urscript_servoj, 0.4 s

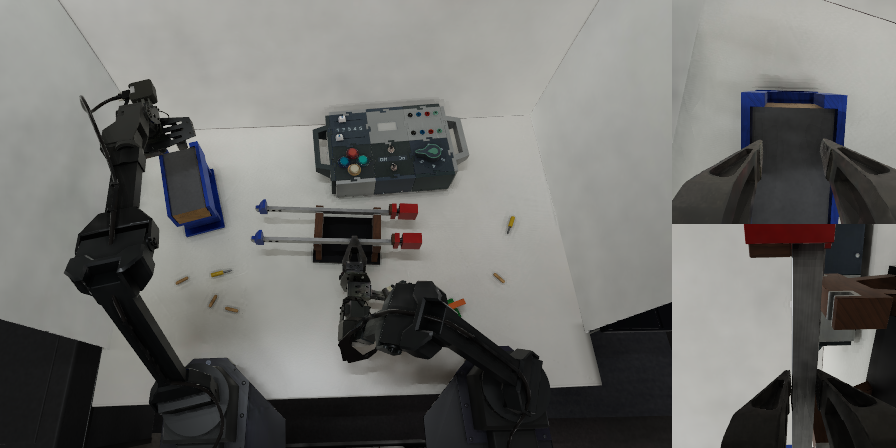R joints 68 44 35 74 -87 78, 317 -16 111, 100 -7 -2, -2 -1 -100, 15. L joints 10 27 -13 0 58 -4, 534 394 191, 29 7 -95, 24 -97 0, 40. Camera -20 32 1017, 39 -1 -92, -4 -100 -1
servoj([1.1888, 0.7724, 0.6024, 1.2890, -1.5141, 1.3601]) # right
rq_move(199) # right
servoj([0.1705, 0.4634, -0.2226, 0.0069, 1.0079, -0.0741]) # left
rq_move(103) # left

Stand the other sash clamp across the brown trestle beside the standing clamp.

servoj([1.1854, 0.7732, 0.5932, 1.2869, -1.5125, 1.3655]) # right
rq_move(255) # right
rq_move(102) # left
